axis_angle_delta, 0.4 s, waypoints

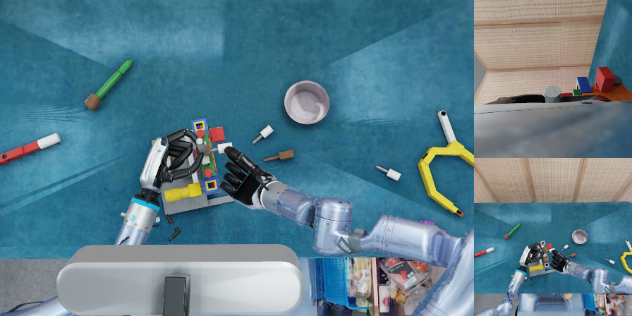R 405 -9 221, 88 48 2, 0 6 -100, 18, tips -14 96 110, -33 108 140, -35 76 91, -47 74 74, -61 70 60. L 401 38 250, 23 -92 31, 97 25 1, 13, tips 6 97 111, 29 106 142, 31 83 91, 43 84 73, 56 79 58. Camera 235 -33 1152, 16 0 -99, 1 -100 0

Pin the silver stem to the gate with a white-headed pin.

right position: -0.1 0.7 0.0; rotation: -0.44 -0.33 -0.83 0.2; gripper: 2.1; thumb: 0.0 0.0 0.0; index: 0.0 -0.1 0.0
left rotation: 0.76 0.65 0.02 0.1; gripper: 0.0; thumb: 0.0 0.0 0.0; index: 0.0 0.0 0.0
